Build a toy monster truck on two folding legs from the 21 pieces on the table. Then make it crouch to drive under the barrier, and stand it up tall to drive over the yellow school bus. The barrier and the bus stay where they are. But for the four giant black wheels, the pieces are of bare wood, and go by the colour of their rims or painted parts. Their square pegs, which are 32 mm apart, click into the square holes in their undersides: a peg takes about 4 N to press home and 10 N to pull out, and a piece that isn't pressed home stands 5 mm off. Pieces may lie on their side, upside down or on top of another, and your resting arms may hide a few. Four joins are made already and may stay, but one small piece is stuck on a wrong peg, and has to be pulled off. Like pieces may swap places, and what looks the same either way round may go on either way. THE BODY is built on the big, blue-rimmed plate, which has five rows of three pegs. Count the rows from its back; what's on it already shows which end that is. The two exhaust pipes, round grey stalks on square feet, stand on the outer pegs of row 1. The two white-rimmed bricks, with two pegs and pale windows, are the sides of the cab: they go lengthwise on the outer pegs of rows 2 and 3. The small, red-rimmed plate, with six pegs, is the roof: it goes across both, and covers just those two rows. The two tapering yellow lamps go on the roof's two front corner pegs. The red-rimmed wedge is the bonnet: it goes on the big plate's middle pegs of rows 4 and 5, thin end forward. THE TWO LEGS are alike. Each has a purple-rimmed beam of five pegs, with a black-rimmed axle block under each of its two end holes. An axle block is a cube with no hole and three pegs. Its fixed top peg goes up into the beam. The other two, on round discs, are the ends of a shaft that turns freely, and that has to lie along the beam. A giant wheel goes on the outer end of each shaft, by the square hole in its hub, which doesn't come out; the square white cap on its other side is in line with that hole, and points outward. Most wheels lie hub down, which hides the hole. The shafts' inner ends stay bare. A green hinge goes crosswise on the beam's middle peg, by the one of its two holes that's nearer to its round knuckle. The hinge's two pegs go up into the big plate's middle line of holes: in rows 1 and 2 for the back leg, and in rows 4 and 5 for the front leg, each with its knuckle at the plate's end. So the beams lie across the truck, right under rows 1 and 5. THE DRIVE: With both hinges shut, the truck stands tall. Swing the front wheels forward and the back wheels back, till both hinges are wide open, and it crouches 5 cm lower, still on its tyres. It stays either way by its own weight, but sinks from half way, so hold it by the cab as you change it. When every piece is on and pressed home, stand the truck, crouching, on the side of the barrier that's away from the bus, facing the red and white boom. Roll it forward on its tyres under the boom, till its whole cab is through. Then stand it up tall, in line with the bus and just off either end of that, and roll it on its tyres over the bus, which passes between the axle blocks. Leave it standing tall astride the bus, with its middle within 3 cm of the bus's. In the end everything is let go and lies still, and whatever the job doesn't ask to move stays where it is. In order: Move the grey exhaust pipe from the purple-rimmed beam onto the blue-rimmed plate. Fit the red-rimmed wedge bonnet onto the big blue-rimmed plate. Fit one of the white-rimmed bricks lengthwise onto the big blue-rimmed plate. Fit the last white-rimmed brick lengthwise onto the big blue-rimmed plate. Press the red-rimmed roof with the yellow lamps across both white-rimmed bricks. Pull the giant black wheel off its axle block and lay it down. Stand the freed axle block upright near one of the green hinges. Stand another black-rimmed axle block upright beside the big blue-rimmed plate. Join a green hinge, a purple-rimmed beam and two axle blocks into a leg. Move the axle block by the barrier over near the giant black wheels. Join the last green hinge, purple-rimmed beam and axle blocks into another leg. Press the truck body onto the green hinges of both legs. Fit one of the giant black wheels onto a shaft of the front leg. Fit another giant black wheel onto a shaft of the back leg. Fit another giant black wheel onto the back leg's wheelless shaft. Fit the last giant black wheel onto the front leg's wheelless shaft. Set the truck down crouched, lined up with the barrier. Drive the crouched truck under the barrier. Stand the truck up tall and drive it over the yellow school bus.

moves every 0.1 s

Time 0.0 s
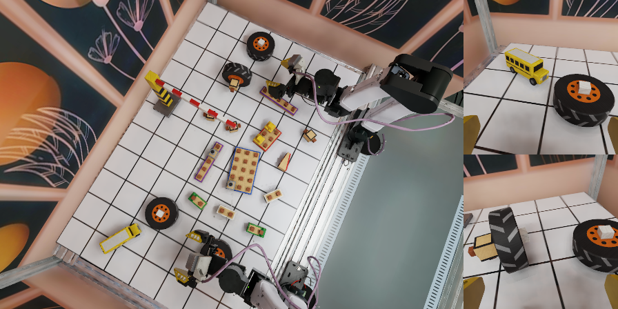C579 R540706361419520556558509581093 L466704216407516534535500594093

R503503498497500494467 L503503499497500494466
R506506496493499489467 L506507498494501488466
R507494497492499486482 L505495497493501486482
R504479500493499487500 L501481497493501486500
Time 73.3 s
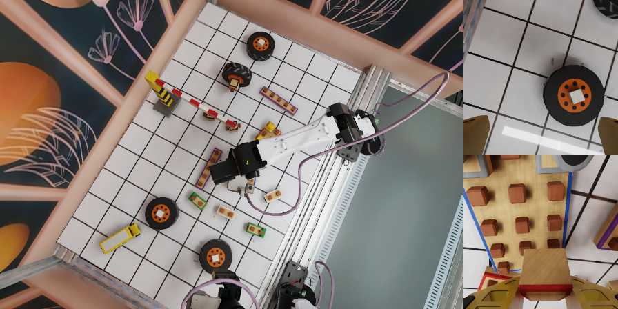C579 R510712285497598519403493522031 L490691193451585518522493597078

R518523509504500490490 L492488491496498510500
R516518509504500491490 L491488493497498510500
R513512508503500492490 L492488493497498510500
R512510507503500493490 L492488493497498509500
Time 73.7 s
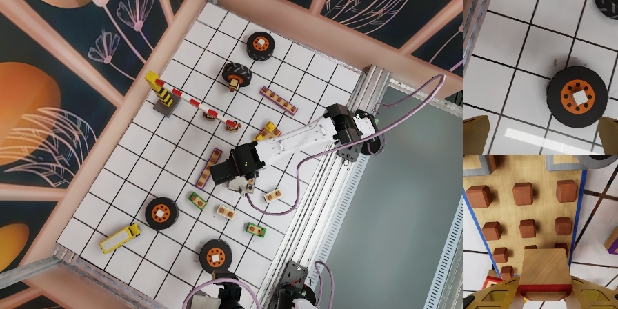C579 R511714285500598519403495522031 L490691192449584517523495597078

R512510507503499493490 L493489494498498508500
R512510507503499493490 L494493496498498505500
R512510507503499493490 L496496497499499503500
R511509506503499493490 L498499499
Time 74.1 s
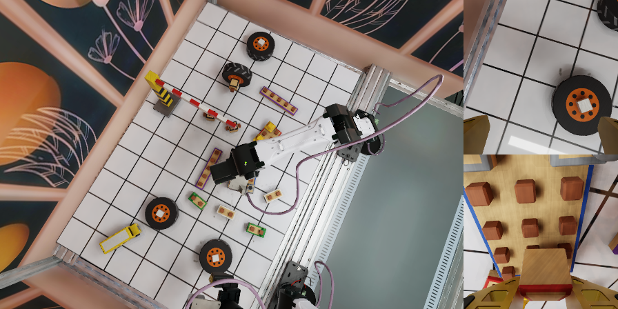C579 R512715286501598520403497523031 L488689191444581514522498598078

R509506505503499494490
R508503503502499496490
R506500502501499497490
R504498501
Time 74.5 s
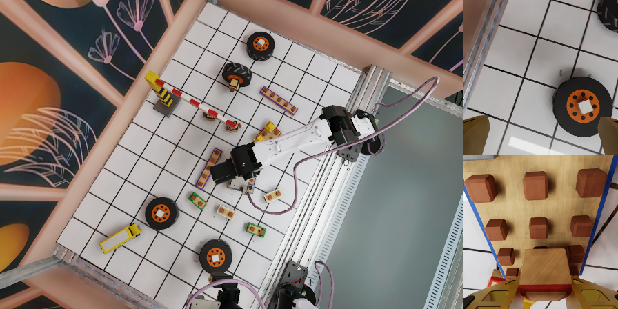C579 R514717287506597522403500523031 L488688191443581514522498598078

R502497500
R500497500
R499498500
R499498499
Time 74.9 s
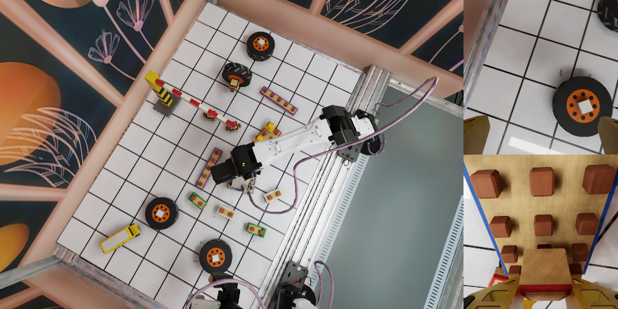C579 R515717287507597523403501522031 L488689191443581514522498598078

R498498499
R498498499
R498498499
R498498499
R498498499
R498498499
R498498499
R498498499
R498498499
R499498500
R499499501499500502490
R499500502
R499500503499499503490
R499500502
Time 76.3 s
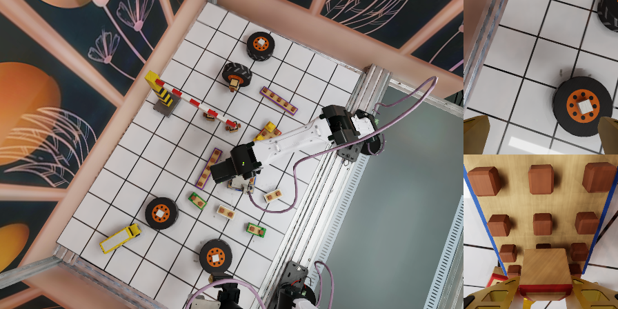C579 R515717287507597522402502522031 L488689191443581514522498598078

R499500501499499503490
R498497500499500504490
R498496500499500504490
R498496500499500503490
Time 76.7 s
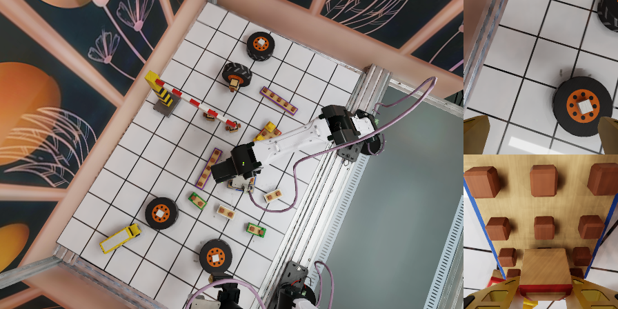C579 R515719288507597522402502521031 L488689191443581514522498598078

R498494500499500503490
R498494500
R498496500
hold
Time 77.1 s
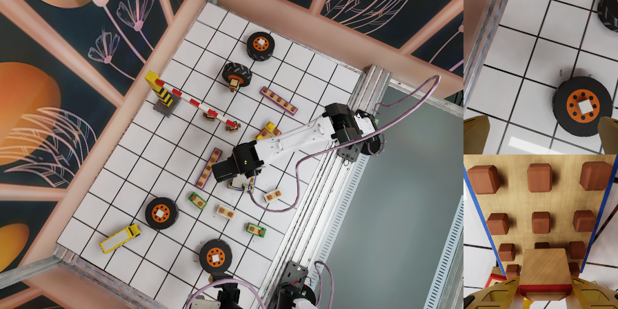C579 R514717288504598522402499521031 L488689191443581514522498598078

hold
hold
hold
hold
R501502500
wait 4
R502503500
R503504499501500499490
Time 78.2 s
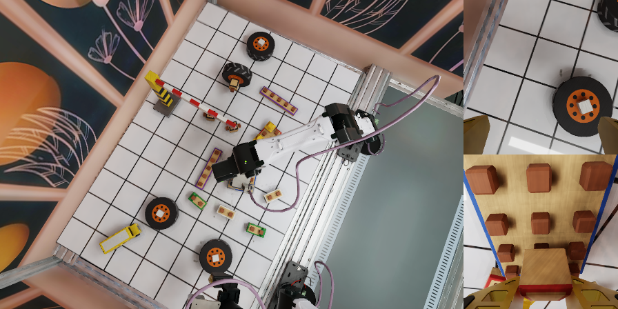C579 R514717288504598522402499521031 L488689191443581514522498598078

R502503499
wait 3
R501504499501500499490
R501508500501500498490
R501508500
R501508500
R501508500
R501508500
R501508500
R501508500
R501508500
R501507500
R501507500
R500502500
R499499500500500500490
R499497499
R500496498
R500497498
R500497498
R500497498
R500497498
R500497498
R500497498
R500498498
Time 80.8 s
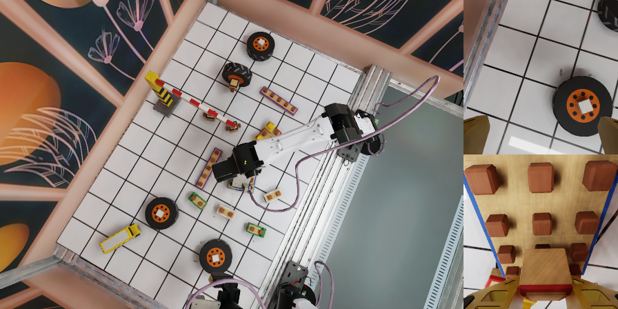C579 R515718288504598522402499521031 L488689191444581514522498598078

R501499498
R502500499
R503501500
R502501500
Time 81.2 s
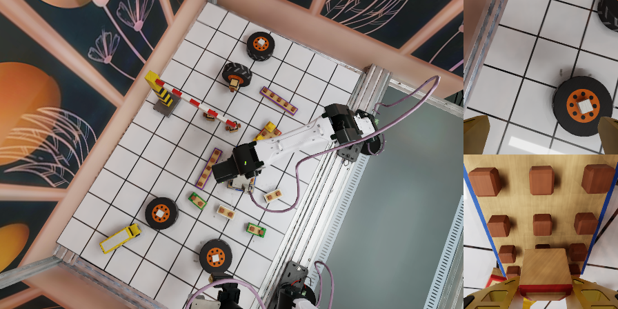C579 R515717287504597522402500521031 L488689191444581514522498598078

hold
hold
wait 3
R500504500501500499490
R501508501
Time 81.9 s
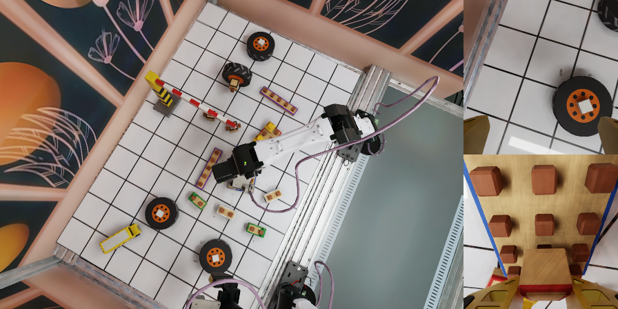C579 R515718287505597522402501521031 L488689191444581514522498598078

R501507501
R501505501
R501504500
R501504500
R501504500
R501504500
R501504500
R501504500
R501504500
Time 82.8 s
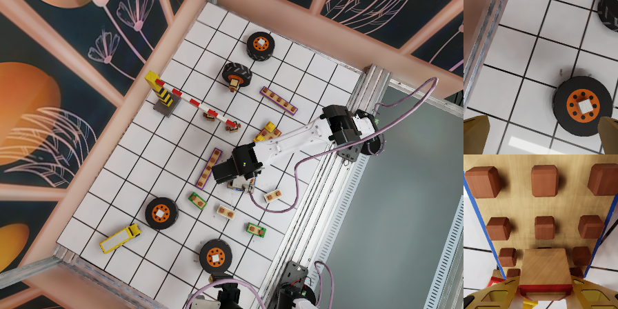C579 R515719288506597523402501521031 L488689191444581514522498598078

R501503500
hold
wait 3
R501508499499501498490
R502516497498501497490
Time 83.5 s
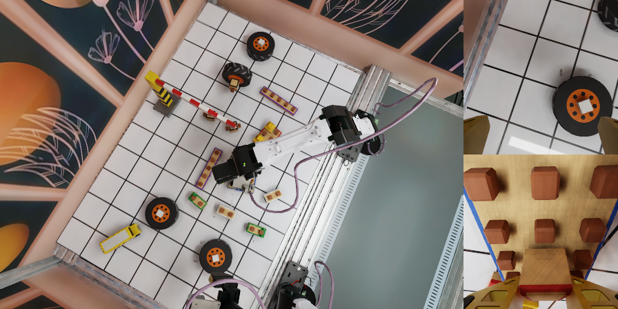C579 R515720288506597523402501521031 L488689191444581514522498598078

R504526495496502495490
R506536493495502493490
R508543492494502492490
R511548490493502490490
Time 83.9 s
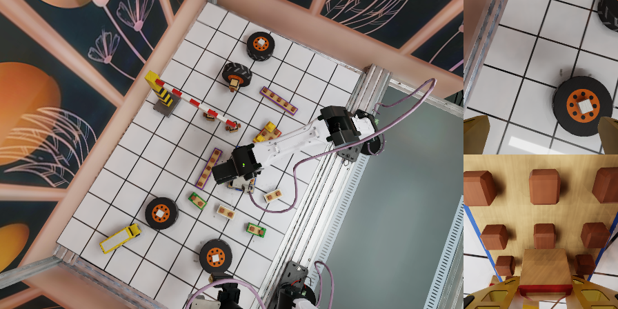C579 R515721288506597523402501522031 L488689191444581514522498598078

R511546490493502490490
R511545490493502490490
R505523495496501495490
R501502501499501499490
R502504501
R501506500
R501506500
R501506500
R501506500
R501506500
R501506500
R501506500
R502511498498501498490
R503516496497501497490
R506528494496501494490
R508539491494501492490
R511548489493502490490
R514556486491502488490
R517555487492502489490
R519554486493502491490
R517553488491502489490
R515552489489502487490
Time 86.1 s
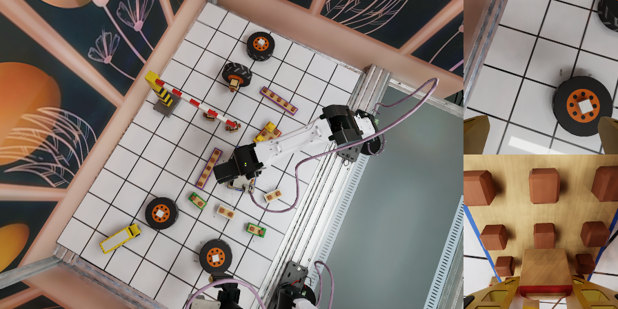C579 R515721288504597523402499522031 L488689191444581514522498598078

R512553488490502485490
R508554485491502485490
R512556483493501485490
R513555483495502488490
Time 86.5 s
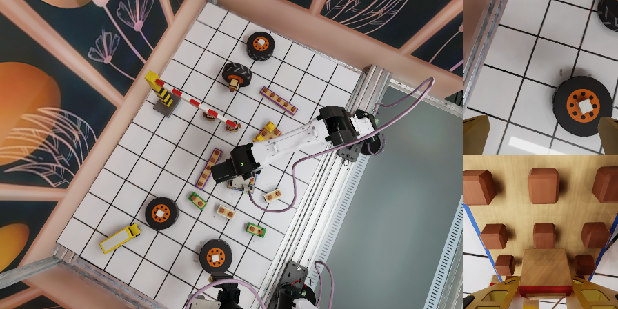C579 R515721288508597523402503522031 L488689191444581514522498598078

R514555485494502490490
R515554487492502490490
R507529493496501495490
R501504499499500500490
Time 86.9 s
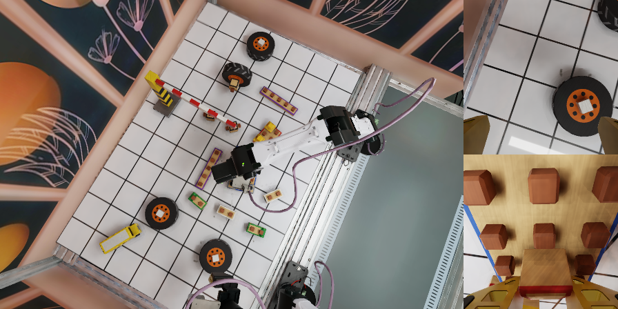C579 R515721288507597523402502522031 L488689191444581514522498598078

R501505499
R502508499
R501508498
R501508498
R501508498
R501508498
R501508498
R501508498
R501505498500500499514
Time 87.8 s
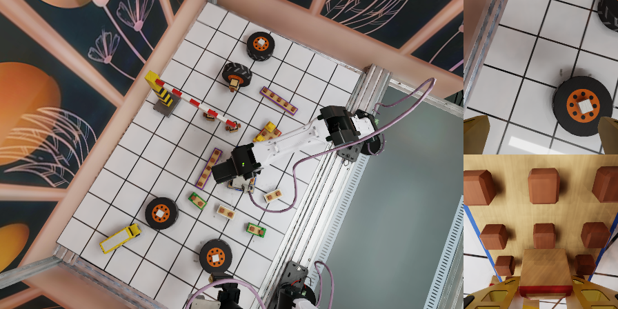C579 R515721288507597523402502522032 L488689191444581514522498598078

R501501498500500500513
R501501498500500500510 L502504513502500492473
R501501498 L504508527504500484473
R503485496501501498500 L503511547503503477485
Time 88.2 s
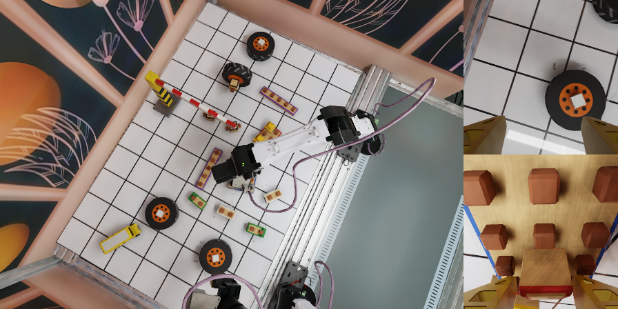C579 R515721288507597523402502522043 L489690195451586516524495597053

R506468494502501497500 L500508560502504475500
R491444489498502510500 L504511568499505475500
R476425486494503524500 L509512569496504476500
R477409494490507532500 L515518568493504478500
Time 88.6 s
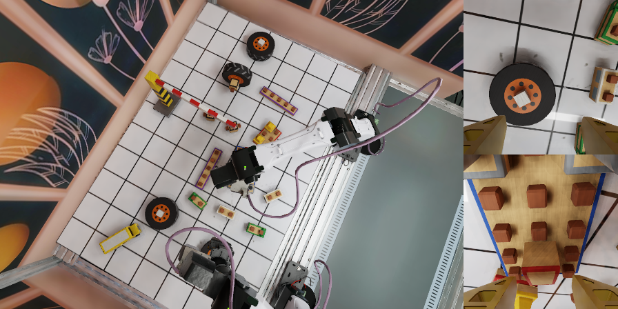C579 R513713284502598521403497523043 L489694219477595519534490593052

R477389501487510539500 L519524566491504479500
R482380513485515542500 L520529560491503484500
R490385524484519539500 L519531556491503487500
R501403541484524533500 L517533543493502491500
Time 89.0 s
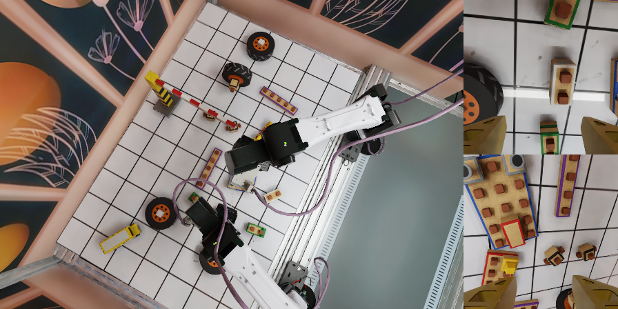C579 R512683287470595511413469537043 L495704240493599512542492590052

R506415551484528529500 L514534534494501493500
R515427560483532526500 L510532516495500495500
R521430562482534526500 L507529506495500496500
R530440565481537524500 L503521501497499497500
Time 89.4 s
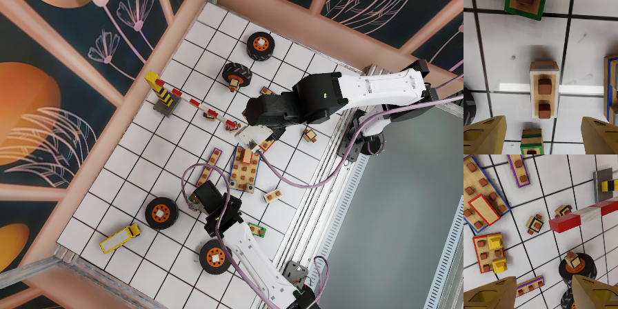C579 R517668304459590512433461563043 L499711246498600508544494590052

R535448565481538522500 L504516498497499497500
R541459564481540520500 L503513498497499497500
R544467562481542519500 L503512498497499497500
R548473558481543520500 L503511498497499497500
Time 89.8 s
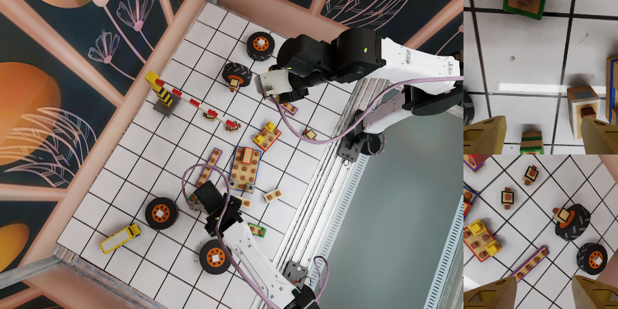C579 R533660330455587520478468592043 L499713245498600508544494590052

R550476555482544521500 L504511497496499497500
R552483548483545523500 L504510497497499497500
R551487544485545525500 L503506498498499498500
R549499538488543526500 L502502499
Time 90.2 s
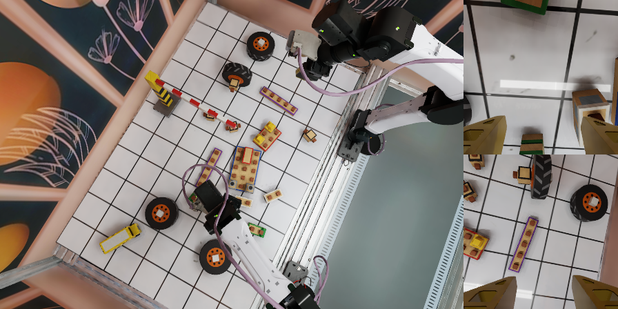C579 R552662347459587528529484594043 L499715245500600506543495590052

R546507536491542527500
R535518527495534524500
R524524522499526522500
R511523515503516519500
